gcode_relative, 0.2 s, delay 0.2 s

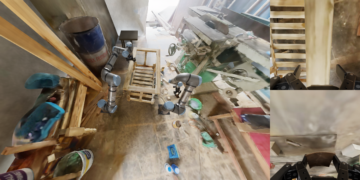R 321 -801 54, -61 -12 -79, 19 -98 0, 66. L 660 80 525, 6 -4 -100, 12 99 -3, 87. Camera -329 -19 1390, 49 2 -87, 3 -100 -1

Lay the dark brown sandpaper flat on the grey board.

T1 G91 G1 X0.4 Y0.8 Z-6.7 A0.0 B0.0 C0.0 S55.3
T2 G91 G1 X0.0 Y0.0 Z0.0 A0.0 B0.0 C0.0 S87.4
